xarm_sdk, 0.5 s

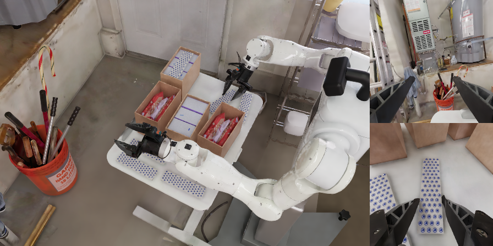R 411 -244 10, 24 55 -80, 92 -39 0, 46. L 642 249 201, 100 7 -1, 7 -98 -17, 84. Camera 144 737 1211, 26 -51 -82, -89 -45 0
right.set_servo_cartesian([410.7, -243.9, 9.7, 179.7, -36.6, 67.1])
right.set_gripper_position(459)
left.set_servo_cartesian([641.8, 249.2, 200.8, -93.4, -79.9, -82.6])
left.set_gripper_position(850)

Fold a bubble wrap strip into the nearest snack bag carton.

right.set_servo_cartesian([407.2, -240.8, 70.0, 179.4, -36.4, 70.5])
right.set_gripper_position(342)
